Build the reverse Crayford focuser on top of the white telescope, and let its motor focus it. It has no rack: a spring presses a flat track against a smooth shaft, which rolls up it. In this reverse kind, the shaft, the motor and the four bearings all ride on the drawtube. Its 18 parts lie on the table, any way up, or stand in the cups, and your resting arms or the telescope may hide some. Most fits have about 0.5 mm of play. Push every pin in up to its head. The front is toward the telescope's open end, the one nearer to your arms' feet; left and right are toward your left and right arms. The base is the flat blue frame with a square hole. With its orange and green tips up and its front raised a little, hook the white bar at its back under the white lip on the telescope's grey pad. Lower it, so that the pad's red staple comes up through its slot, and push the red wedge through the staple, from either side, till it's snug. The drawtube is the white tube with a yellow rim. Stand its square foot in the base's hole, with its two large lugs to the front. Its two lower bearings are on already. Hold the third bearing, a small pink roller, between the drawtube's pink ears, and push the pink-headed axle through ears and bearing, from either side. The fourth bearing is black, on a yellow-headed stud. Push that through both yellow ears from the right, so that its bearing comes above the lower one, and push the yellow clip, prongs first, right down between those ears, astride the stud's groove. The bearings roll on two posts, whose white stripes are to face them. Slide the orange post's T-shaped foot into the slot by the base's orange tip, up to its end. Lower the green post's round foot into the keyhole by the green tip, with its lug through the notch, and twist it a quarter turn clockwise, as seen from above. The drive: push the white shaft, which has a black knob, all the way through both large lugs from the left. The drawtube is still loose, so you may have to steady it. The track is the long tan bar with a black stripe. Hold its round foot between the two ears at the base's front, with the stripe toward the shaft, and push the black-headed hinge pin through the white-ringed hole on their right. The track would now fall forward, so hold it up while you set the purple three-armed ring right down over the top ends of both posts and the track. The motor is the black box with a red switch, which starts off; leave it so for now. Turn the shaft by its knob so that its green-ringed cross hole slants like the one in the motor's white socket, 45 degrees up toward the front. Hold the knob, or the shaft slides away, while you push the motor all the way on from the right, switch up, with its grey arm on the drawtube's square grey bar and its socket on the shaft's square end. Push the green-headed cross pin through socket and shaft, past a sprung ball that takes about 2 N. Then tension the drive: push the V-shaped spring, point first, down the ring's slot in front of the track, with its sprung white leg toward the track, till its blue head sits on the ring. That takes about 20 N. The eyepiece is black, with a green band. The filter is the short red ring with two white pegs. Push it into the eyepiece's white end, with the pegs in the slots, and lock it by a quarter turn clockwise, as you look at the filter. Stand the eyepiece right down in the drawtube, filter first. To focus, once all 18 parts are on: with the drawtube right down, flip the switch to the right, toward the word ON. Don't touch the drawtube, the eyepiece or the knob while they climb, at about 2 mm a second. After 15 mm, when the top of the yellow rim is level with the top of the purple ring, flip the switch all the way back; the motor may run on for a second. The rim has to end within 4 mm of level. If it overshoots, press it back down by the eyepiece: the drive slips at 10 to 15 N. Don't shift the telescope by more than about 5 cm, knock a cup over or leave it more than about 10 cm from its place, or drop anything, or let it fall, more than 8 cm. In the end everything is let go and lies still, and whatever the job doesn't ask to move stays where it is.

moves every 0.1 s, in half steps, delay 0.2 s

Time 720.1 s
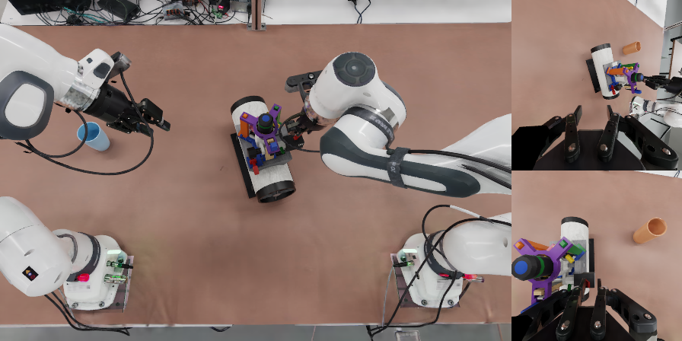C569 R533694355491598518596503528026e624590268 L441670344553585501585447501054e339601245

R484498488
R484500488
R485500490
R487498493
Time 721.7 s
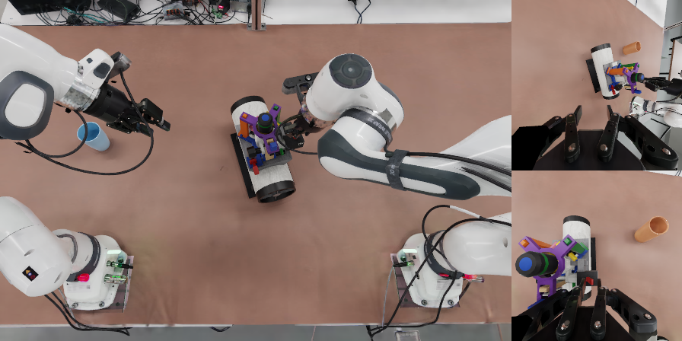C569 R531693354491598517596503528026e623590268 L441670344553585501585447501054e339601245

hold
hold
hold
hold
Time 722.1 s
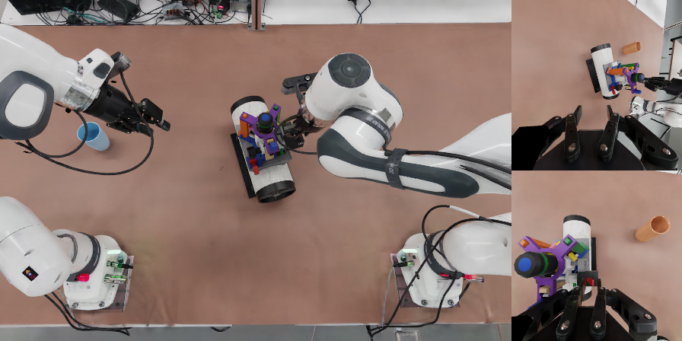C569 R531694354491598517596504528026e623590269 L441670344553585501585447501054e339601245

hold
hold
hold
hold
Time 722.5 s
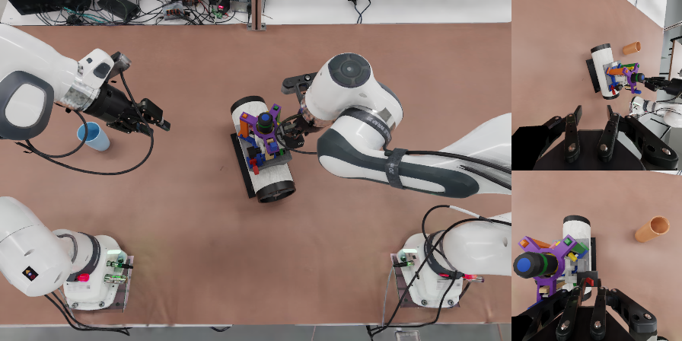C569 R531694354492598517596503528026e623590269 L441670344553585501585447501054e339601245

hold
hold
hold
hold
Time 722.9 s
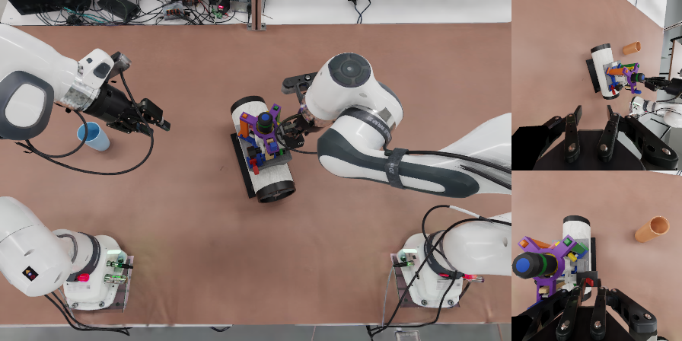C569 R531694354492598517596503528026e623590269 L441670344553585501585447501054e339601245

hold
hold
hold
hold
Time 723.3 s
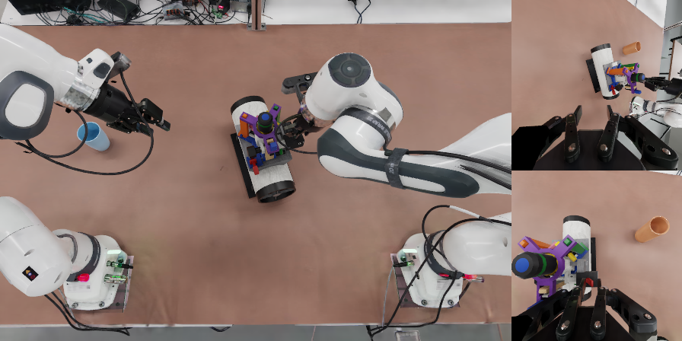C569 R531694354492598517596503528026e623590269 L441670344553585501585447501054e339601245

hold
hold
hold
hold
